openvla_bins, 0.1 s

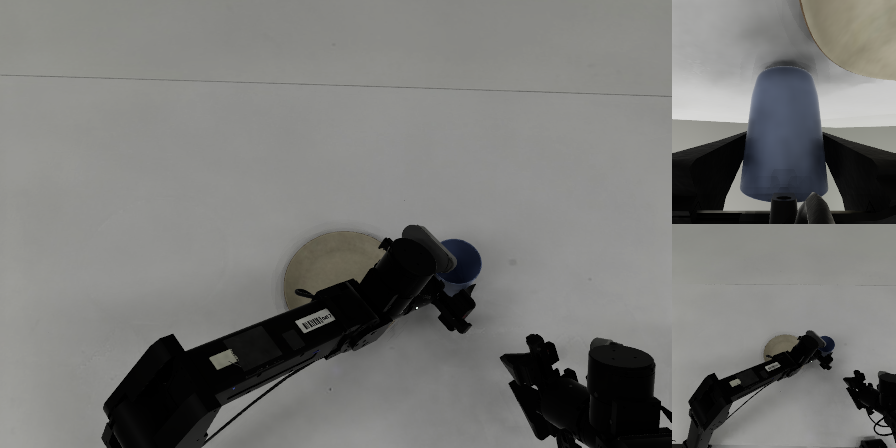R 230 195 811, -38 -16 91, -36 -88 -31, 41. L 172 71 912, 68 -17 71, -60 -69 41, 67. Camera 883, 1 -51 -86

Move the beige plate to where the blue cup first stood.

125 127 129 128 127 127 114 127 127 125 127 128 128 78
